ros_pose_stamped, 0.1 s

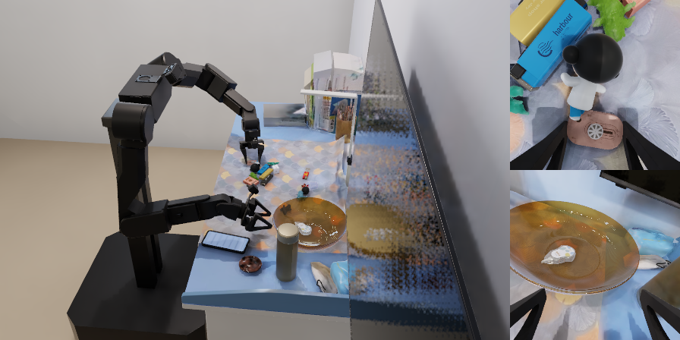R 449 -230 101, 94 1 -33, 10 -96 27, 99. L 344 267 15, 10 -37 -92, -97 -26 0, 54. Camera 534 -1550 1217, -8 82 -56, 100 10 0
right_pose: {position: {x: 0.4490, y: -0.2295, z: 0.1008}, orientation: {x: 0.808, y: 0.119, z: 0.571, w: 0.081}}
right_gripper: {position: 0.0989}
left_pose: {position: {x: 0.3436, y: 0.2675, z: 0.0147}, orientation: {x: 0.779, y: -0.596, z: 0.156, w: 0.121}}
left_gripper: {position: 0.0544}

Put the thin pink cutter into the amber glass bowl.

right_pose: {position: {x: 0.4490, y: -0.2295, z: 0.1007}, orientation: {x: 0.808, y: 0.119, z: 0.571, w: 0.081}}
left_pose: {position: {x: 0.3404, y: 0.2698, z: 0.0433}, orientation: {x: 0.776, y: -0.597, z: 0.161, w: 0.124}}
left_gripper: {position: 0.0130}
